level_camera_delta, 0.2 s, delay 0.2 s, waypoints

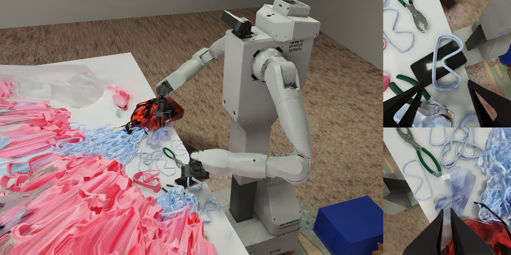R -172 1224 1809, -4 94 -34, -99 0 11, 15. L 17 1260 1400, -1 90 44, 100 1 1, 89. Camera 1325, 0 56 83, 100 0 0

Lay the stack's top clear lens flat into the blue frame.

R501502500500499500501 L500505501498503499499
